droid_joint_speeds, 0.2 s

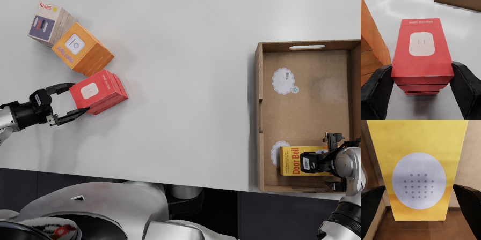R joints 26 -82 -4 30 -12 -38 64, 109 -420 34, -1 -1 -100, 100 1 -1, 77. L joints 3 64 -21 -16 -42 8 -41, 244 112 85, 38 -80 -46, -90 -44 3, 52. Camera 147 -198 740, 7 13 -99, 1 -99 -13

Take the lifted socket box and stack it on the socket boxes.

[-0.03, 0.00, 0.01, 0.02, -0.01, -0.01, 0.00, 0.00, 0.00, 0.01, 0.02, -0.01, -0.05, 0.01, -0.02, 0.48]
